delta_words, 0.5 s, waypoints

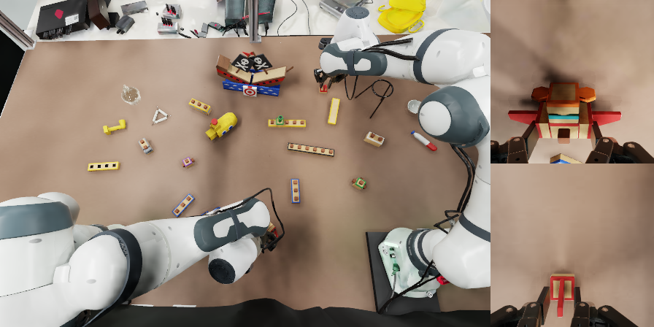R 318 905 662, 0 100 -1, 100 0 -5, 30. L 41 912 63, 34 86 37, -71 -1 70, 63. Camera 946, -4 95 32, 100 4 0

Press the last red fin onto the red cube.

R down 8 tipaway 0 open 1 L left 1 down 2 near 2 tipaway 0 close 40
